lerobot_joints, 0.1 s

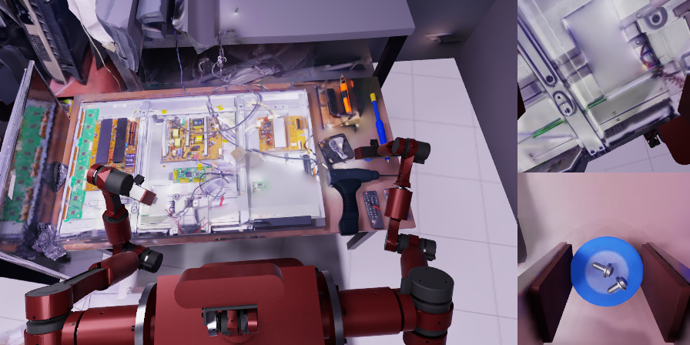R joints 131 -69 -82 -67 17 91 -15, 592 -523 -10, 35 0 -93, 0 -100 0, 39. L joints -112 -99 110 -128 -2 141 6, 428 346 138, 16 -9 -98, -49 -87 0, 91. Camera -4 -47 1244, 40 -1 -92, -7 -100 -1
{"right_j1.pos": 130.9, "right_j2.pos": -68.7, "right_j3.pos": -81.6, "right_j4.pos": -67.1, "right_j5.pos": 16.6, "right_j6.pos": 91.3, "right_j7.pos": -15.4, "right_grip.pos": 42, "left_j1.pos": -112.4, "left_j2.pos": -98.8, "left_j3.pos": 109.8, "left_j4.pos": -127.7, "left_j5.pos": -2.4, "left_j6.pos": 141.4, "left_j7.pos": 5.9, "left_grip.pos": 99}

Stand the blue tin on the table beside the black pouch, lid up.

{"right_j1.pos": 130.4, "right_j2.pos": -68.9, "right_j3.pos": -81.7, "right_j4.pos": -65.9, "right_j5.pos": 16.8, "right_j6.pos": 89.7, "right_j7.pos": -15.8, "right_grip.pos": 34, "left_j1.pos": -112.4, "left_j2.pos": -98.8, "left_j3.pos": 109.8, "left_j4.pos": -127.7, "left_j5.pos": -2.4, "left_j6.pos": 141.4, "left_j7.pos": 5.9, "left_grip.pos": 100}
